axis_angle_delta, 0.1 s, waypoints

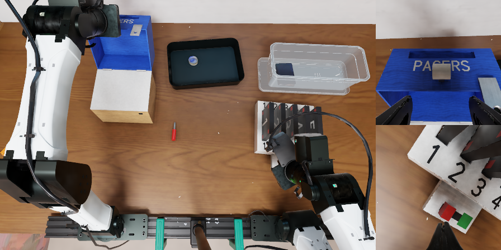R 181 -243 96, 37 -4 -93, 47 -86 22, 0. L 505 240 305, 71 -2 -71, -3 -100 -1, 49. Camera 62 33 786, 32 0 -95, 1 -100 0

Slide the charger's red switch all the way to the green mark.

right position: -1.0 1.0 -4.0; rotation: -0.43 -0.25 0.87 9.4
left position: 0.0 0.0 0.1; rotation: -0.96 -0.24 0.12 0.5; gripper: 5.0
